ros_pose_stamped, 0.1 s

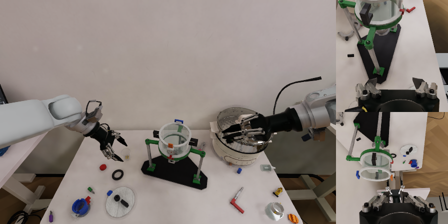R 446 -185 448, 18 83 -53, -98 21 0, 24. L 514 197 246, 1 -51 -86, -100 0 -1, 80. Camera 100 -9 833, 76 2 -65, 2 -100 -1
right_pose: {position: {x: 0.4456, y: -0.1855, z: 0.4475}, orientation: {x: -0.552, y: 0.679, z: 0.304, w: 0.376}}
right_gripper: {position: 0.0238}
left_pose: {position: {x: 0.5141, y: 0.1975, z: 0.2463}, orientation: {x: 0.682, y: -0.681, z: 0.191, w: 0.186}}
left_gripper: {position: 0.0796}

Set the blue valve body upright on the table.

right_pose: {position: {x: 0.4454, y: -0.1853, z: 0.4474}, orientation: {x: -0.552, y: 0.680, z: 0.304, w: 0.376}}
right_gripper: {position: 0.0249}
left_pose: {position: {x: 0.4938, y: 0.2218, z: 0.2266}, orientation: {x: 0.701, y: -0.662, z: 0.194, w: 0.184}}
left_gripper: {position: 0.0802}
